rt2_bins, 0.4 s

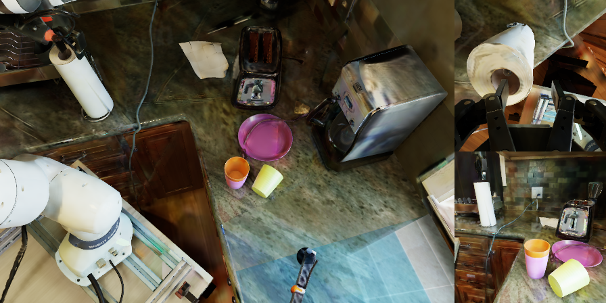R 277 349 307, 0 0 -100, 26 -97 0, 57. Camera 27 -413 1009, 36 29 -89, 63 -77 1

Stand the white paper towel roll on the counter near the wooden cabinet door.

0 128 128 118 128 128 128 87
